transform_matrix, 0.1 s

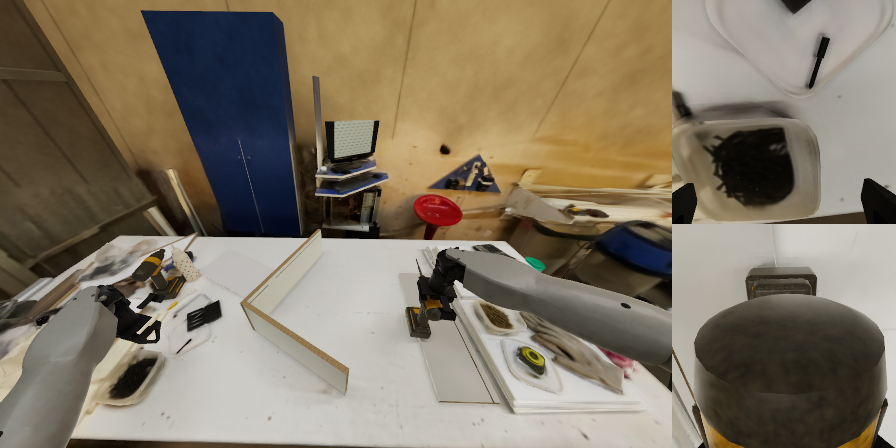R 541 -272 215, 7 -2 -100, 12 99 -1, 54. L 443 692 154, 0 1 -100, -19 -98 -1, 89. Base. Camera 153 59 821, 82 0 -58, 0 -100 0
right matrix: -0.991 0.118 0.067 0.541 0.117 0.993 -0.020 -0.272 -0.069 -0.012 -0.998 0.215; gripper: 0.054
left matrix: 0.981 -0.193 0.003 0.443 -0.193 -0.981 0.005 0.692 0.002 -0.006 -1.000 0.154; gripper: 0.089
base: 0.000 0.000 0.000

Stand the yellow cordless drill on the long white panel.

right matrix: -0.983 0.175 0.061 0.564 0.174 0.985 -0.022 -0.286 -0.064 -0.011 -0.998 0.214; gripper: 0.025
left matrix: 0.981 -0.193 0.002 0.443 -0.194 -0.981 0.007 0.692 0.000 -0.007 -1.000 0.154
